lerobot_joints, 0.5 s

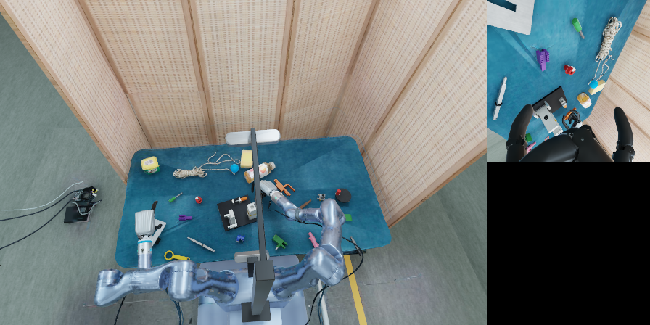R joints 57 -98 17 -67 -47 32 -6, 477 -43 54, -19 84 -51, 97 24 2, 36, tips -33 97 115, -52 123 135, -52 87 95, -55 85 65, -70 83 53. L joints -2 -72 -6 -93 85 93 12, 331 411 207, 54 -49 -69, 81 8 58, 96, tips 30 78 138, 42 160 139, 38 76 82, 48 74 63, 62 70 51. Camera -181 36 1406, 54 -2 -84, -6 -100 -1
{"right_j1.pos": 56.9, "right_j2.pos": -98.2, "right_j3.pos": 17.4, "right_j4.pos": -66.6, "right_j5.pos": -46.7, "right_j6.pos": 32.0, "right_j7.pos": -6.4, "right_grip.pos": 38, "right_thumb_x.pos": -33.1, "right_thumb_y.pos": 96.8, "right_thumb_z.pos": 115.3, "right_index_x.pos": -51.8, "right_index_y.pos": 123.3, "right_index_z.pos": 134.7, "right_middle_x.pos": -52.4, "right_middle_y.pos": 86.8, "right_middle_z.pos": 94.9, "right_ring_x.pos": -55.1, "right_ring_y.pos": 84.6, "right_ring_z.pos": 64.8, "right_little_x.pos": -70.4, "right_little_y.pos": 82.7, "right_little_z.pos": 53.1, "left_j1.pos": -2.2, "left_j2.pos": -71.8, "left_j3.pos": -6.4, "left_j4.pos": -93.3, "left_j5.pos": 84.9, "left_j6.pos": 93.1, "left_j7.pos": 12.4, "left_grip.pos": 100, "left_thumb_x.pos": 30.0, "left_thumb_y.pos": 77.8, "left_thumb_z.pos": 137.9, "left_index_x.pos": 42.1, "left_index_y.pos": 159.6, "left_index_z.pos": 138.8, "left_middle_x.pos": 38.2, "left_middle_y.pos": 75.8, "left_middle_z.pos": 82.4, "left_ring_x.pos": 48.3, "left_ring_y.pos": 74.5, "left_ring_z.pos": 63.2, "left_little_x.pos": 62.3, "left_little_y.pos": 70.3, "left_little_z.pos": 51.1}

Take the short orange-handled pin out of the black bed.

{"right_j1.pos": 58.9, "right_j2.pos": -101.6, "right_j3.pos": 18.3, "right_j4.pos": -61.5, "right_j5.pos": -48.0, "right_j6.pos": 29.6, "right_j7.pos": -4.4, "right_grip.pos": 36, "right_thumb_x.pos": -33.1, "right_thumb_y.pos": 96.8, "right_thumb_z.pos": 115.3, "right_index_x.pos": -51.8, "right_index_y.pos": 123.3, "right_index_z.pos": 134.7, "right_middle_x.pos": -52.4, "right_middle_y.pos": 86.8, "right_middle_z.pos": 94.9, "right_ring_x.pos": -55.1, "right_ring_y.pos": 84.6, "right_ring_z.pos": 64.8, "right_little_x.pos": -70.4, "right_little_y.pos": 82.7, "right_little_z.pos": 53.1, "left_j1.pos": -2.2, "left_j2.pos": -71.8, "left_j3.pos": -6.4, "left_j4.pos": -93.3, "left_j5.pos": 84.9, "left_j6.pos": 93.1, "left_j7.pos": 12.4, "left_grip.pos": 100, "left_thumb_x.pos": 30.0, "left_thumb_y.pos": 77.8, "left_thumb_z.pos": 137.9, "left_index_x.pos": 42.1, "left_index_y.pos": 159.6, "left_index_z.pos": 138.8, "left_middle_x.pos": 38.2, "left_middle_y.pos": 75.8, "left_middle_z.pos": 82.4, "left_ring_x.pos": 48.3, "left_ring_y.pos": 74.5, "left_ring_z.pos": 63.2, "left_little_x.pos": 62.3, "left_little_y.pos": 70.3, "left_little_z.pos": 51.1}
